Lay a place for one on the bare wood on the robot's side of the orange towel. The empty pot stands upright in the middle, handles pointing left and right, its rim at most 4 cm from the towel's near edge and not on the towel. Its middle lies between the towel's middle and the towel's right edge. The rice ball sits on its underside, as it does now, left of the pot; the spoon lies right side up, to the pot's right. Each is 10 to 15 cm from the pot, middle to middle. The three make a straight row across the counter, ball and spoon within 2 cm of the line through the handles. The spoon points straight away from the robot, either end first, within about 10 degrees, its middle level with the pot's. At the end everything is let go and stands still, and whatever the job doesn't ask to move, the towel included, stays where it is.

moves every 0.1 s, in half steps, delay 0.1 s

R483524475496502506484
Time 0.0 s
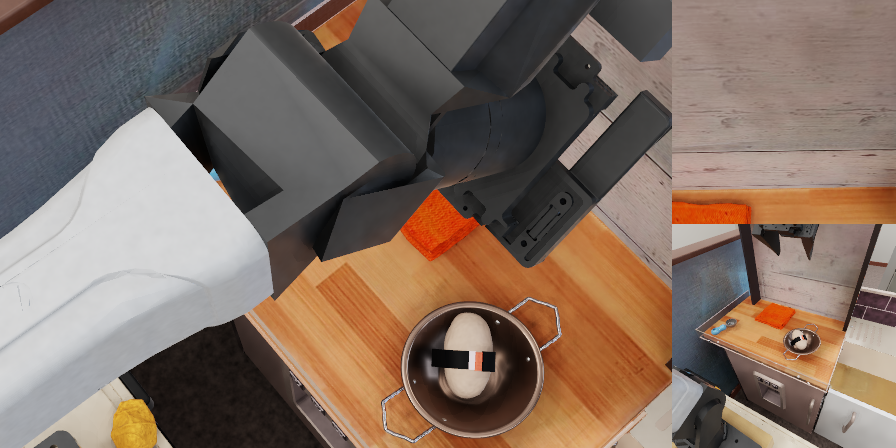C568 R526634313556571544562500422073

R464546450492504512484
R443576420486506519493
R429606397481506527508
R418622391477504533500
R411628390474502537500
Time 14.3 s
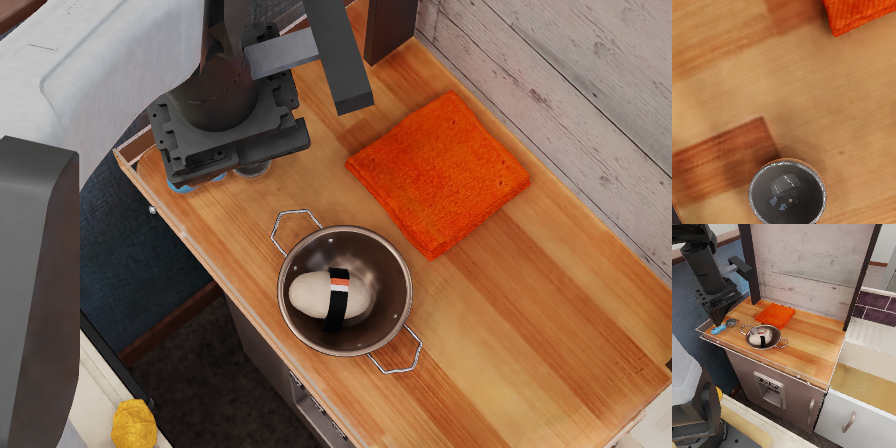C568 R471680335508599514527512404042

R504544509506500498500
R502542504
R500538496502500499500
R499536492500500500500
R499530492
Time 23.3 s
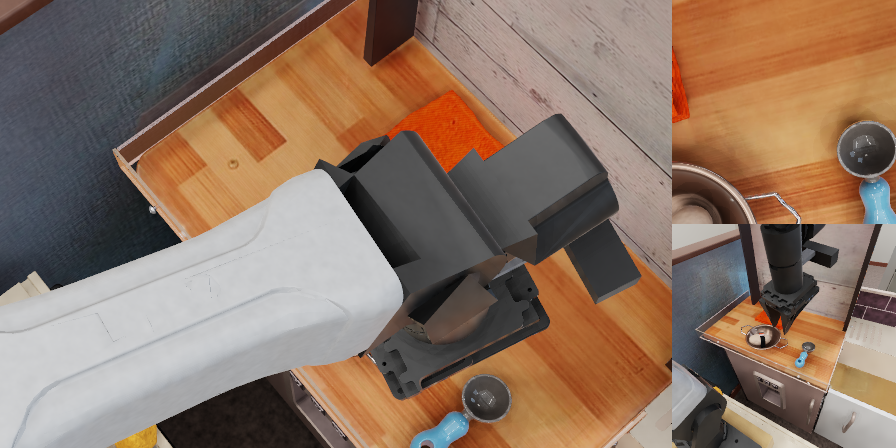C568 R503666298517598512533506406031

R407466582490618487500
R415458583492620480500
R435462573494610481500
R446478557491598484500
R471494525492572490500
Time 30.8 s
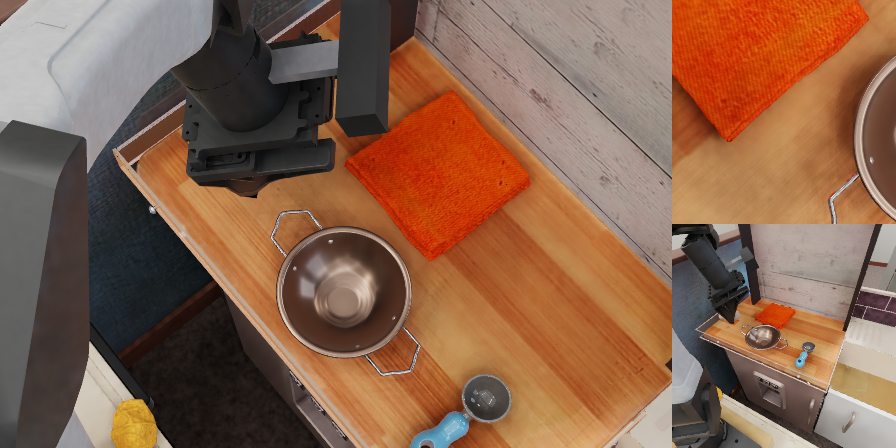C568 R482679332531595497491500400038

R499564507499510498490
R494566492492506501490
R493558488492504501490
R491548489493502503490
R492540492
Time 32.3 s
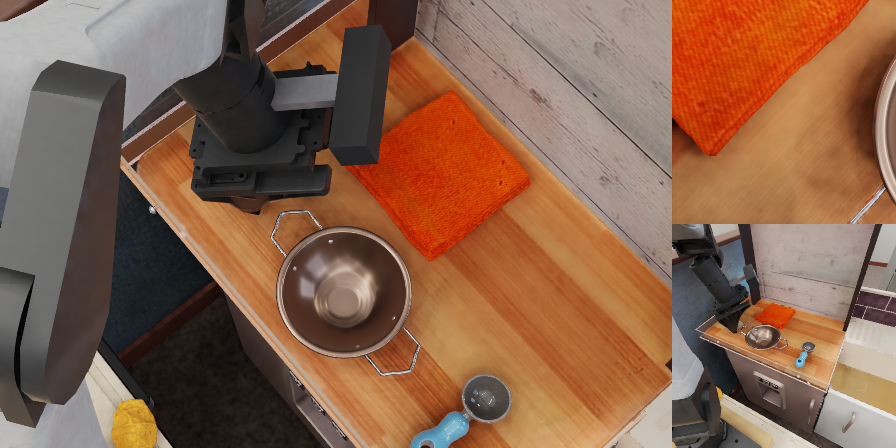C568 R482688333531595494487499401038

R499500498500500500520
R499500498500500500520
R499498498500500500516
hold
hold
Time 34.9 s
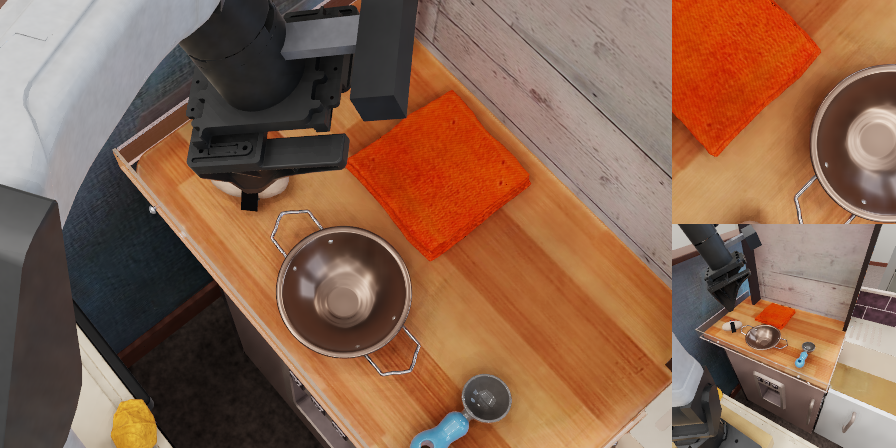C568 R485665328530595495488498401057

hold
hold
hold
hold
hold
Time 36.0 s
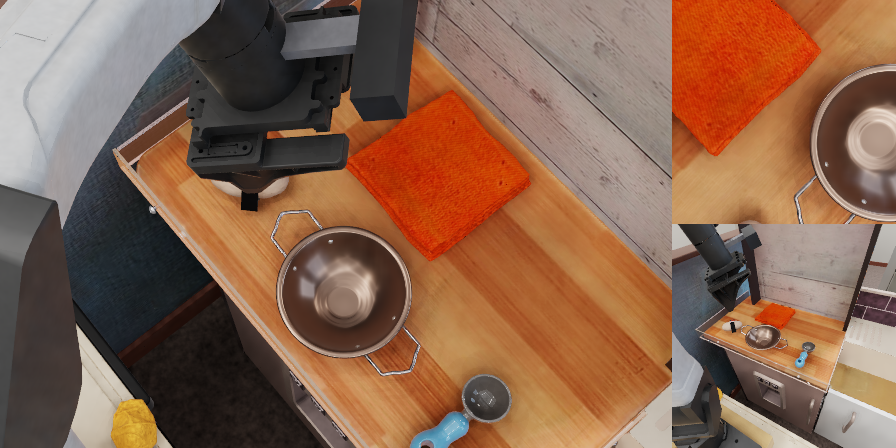C568 R485665328530595495488498401057

done
